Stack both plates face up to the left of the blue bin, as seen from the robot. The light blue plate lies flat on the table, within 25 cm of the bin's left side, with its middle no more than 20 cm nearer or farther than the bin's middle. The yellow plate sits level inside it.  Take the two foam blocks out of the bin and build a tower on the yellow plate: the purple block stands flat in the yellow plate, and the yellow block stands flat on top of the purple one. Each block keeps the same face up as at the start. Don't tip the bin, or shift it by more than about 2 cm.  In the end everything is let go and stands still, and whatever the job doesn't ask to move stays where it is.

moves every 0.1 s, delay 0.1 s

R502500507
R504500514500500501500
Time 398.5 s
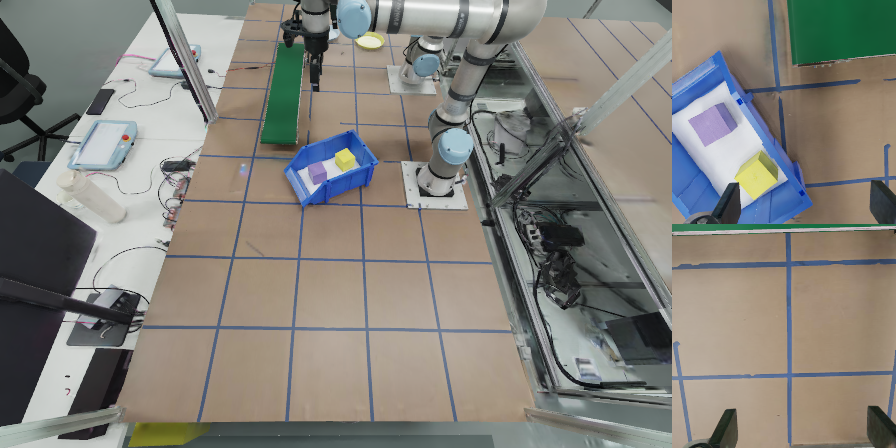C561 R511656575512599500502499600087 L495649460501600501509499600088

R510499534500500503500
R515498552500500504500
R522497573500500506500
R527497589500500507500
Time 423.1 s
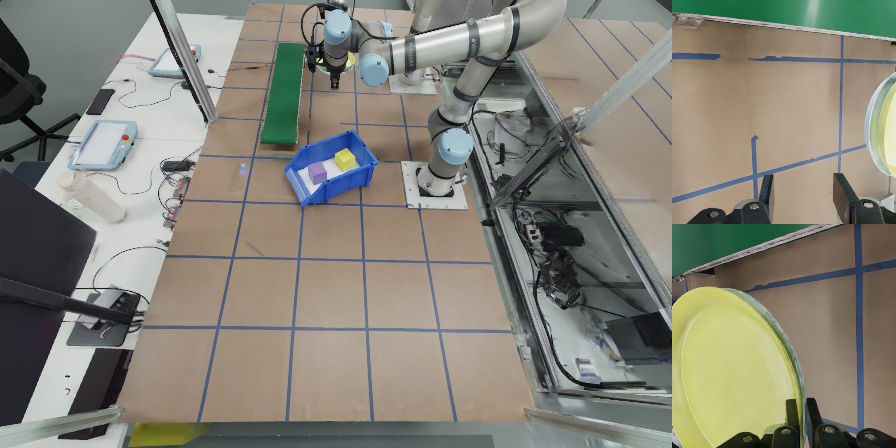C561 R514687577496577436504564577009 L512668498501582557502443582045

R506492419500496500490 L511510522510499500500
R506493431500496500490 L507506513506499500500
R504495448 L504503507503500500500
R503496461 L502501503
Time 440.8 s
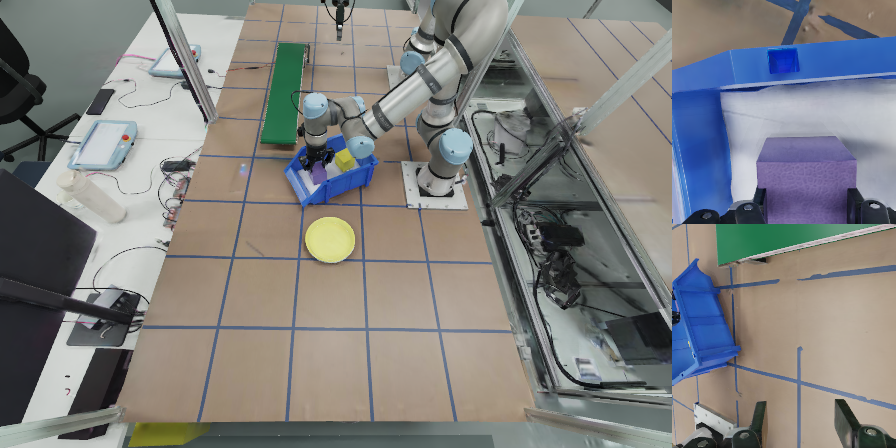C561 R516665566499576435501565576050 L495718423500600500592500539050

L499447500
L500426499
L500410498
L503410487
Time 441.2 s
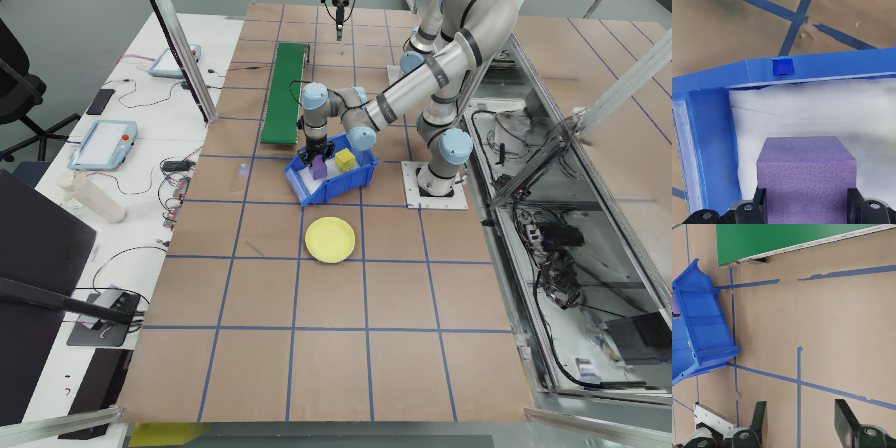C561 R516665566499576435501565576050 L495705423500600500592500539050

L505415475
L510435451500498500490
L514453431
L518471413500497500490
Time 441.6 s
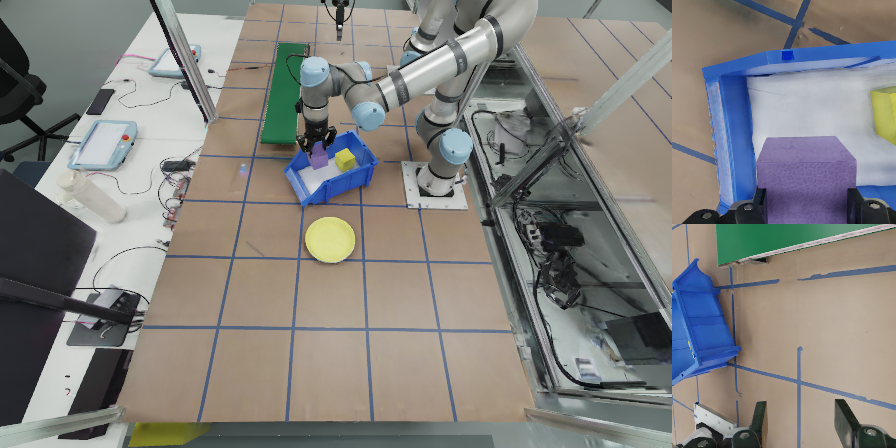C561 R516665566499576435501565576050 L496686415500600500592500540050

L521483400500496500490
L522491393500496500490
L523495389500496500490
L524499388500496501490
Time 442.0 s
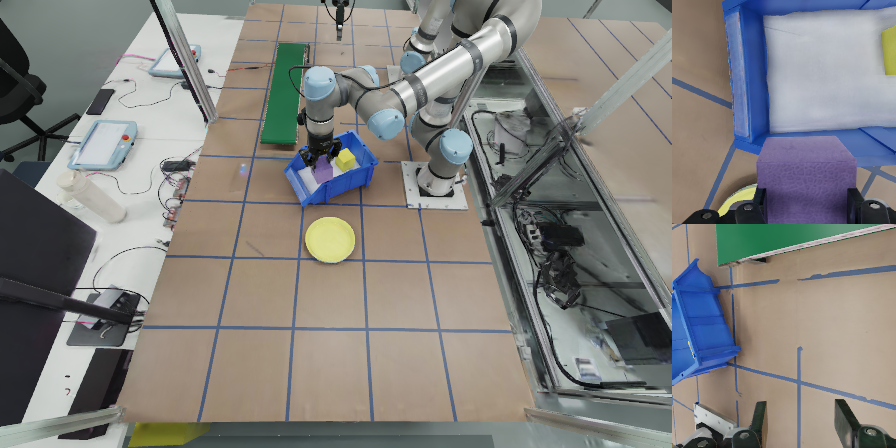C561 R516665566499576435501565576050 L501683392500600500590500543050

L524503387500496501490
L522519398500496500490
L519533409500496500490
L515555431
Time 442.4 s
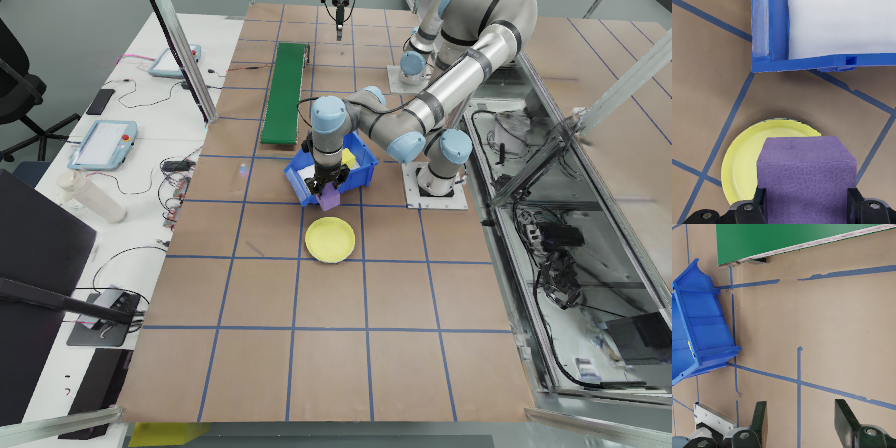C561 R516665566499576435501565576050 L506685366500600500589500546050

L511573451
L507578470
L505577483
L503562492
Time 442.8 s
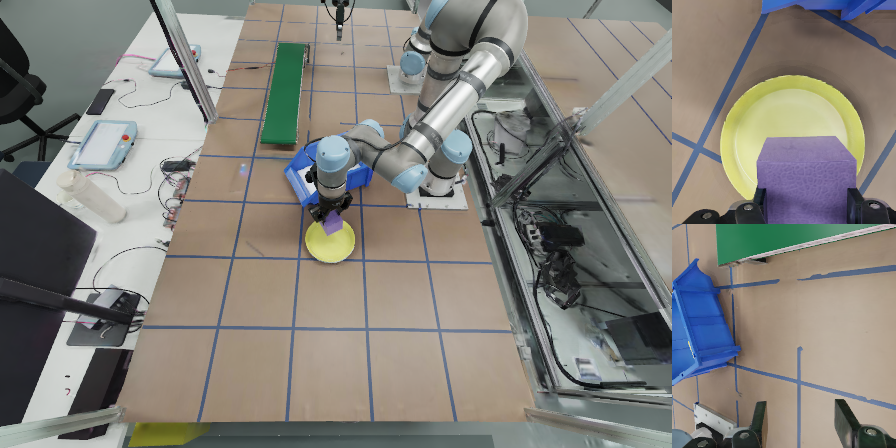C561 R516665566499576435501565576050 L508702354500600500588500547050

L502548496
L501531498
L501519499
L500510499
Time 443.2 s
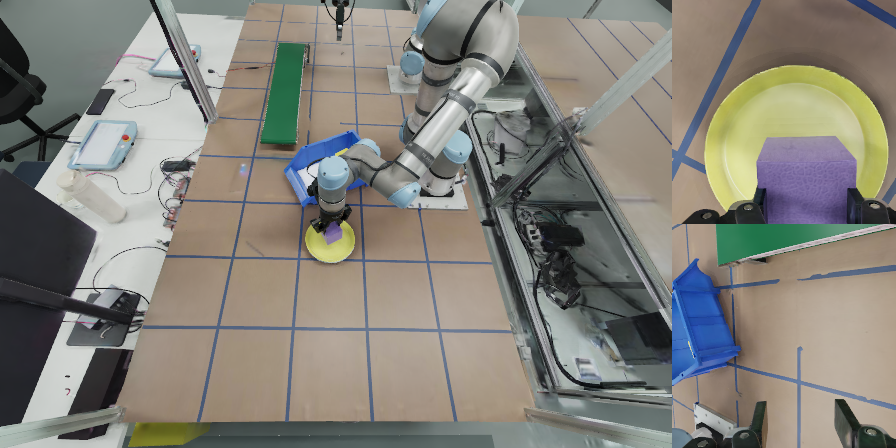C561 R516665566499576435501565576050 L508712354500600500588500547050

L500505500
L500502500
hold
hold
